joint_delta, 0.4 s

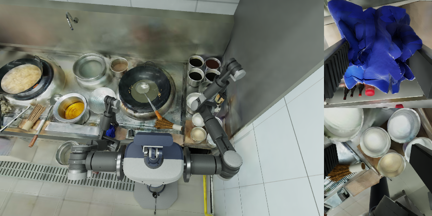R joints -16 105 117 -99 -74 147 -23, 464 -383 394, 1 -2 -100, -68 -73 1, 75. L joints -110 -95 109 -109 -7 146 -9, 353 381 21, -29 7 -95, -26 -96 1, 53. Camera -173 -29 1378, 48 0 -88, 3 -100 2

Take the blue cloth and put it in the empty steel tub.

L496497501497502509499459
